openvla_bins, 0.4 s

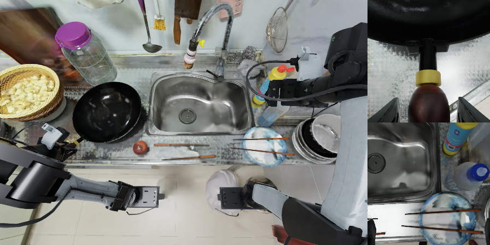R 297 -77 469, 3 -6 100, 100 2 -3, 98. L -471 103 653, 28 -2 96, 84 49 -24, 51. Camera 709, -2 -42 -91

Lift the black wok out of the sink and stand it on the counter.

128 128 128 128 128 128 255 129 118 106 129 129 127 134
